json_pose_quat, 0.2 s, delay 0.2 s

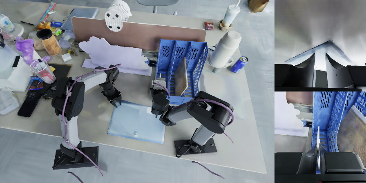R 330 -155 132, 98 -20 0, -20 -97 11, 4. L 274 95 16, -15 -12 -98, 56 -83 2, 25. Camera -143 -6 874, 50 -2 -86, -7 -100 -2
{"right": {"position": [0.330, -0.155, 0.132], "rotation": [0.111, 0.707, -0.034, 0.698], "gripper": 0.004}, "left": {"position": [0.274, 0.095, 0.016], "rotation": [0.037, 0.952, 0.290, -0.092], "gripper": 0.025}}

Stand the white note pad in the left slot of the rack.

{"right": {"position": [0.331, -0.149, 0.126], "rotation": [0.105, 0.707, -0.021, 0.699], "gripper": 0.000}, "left": {"position": [0.267, 0.097, 0.003], "rotation": [0.021, 0.951, 0.291, -0.101]}}
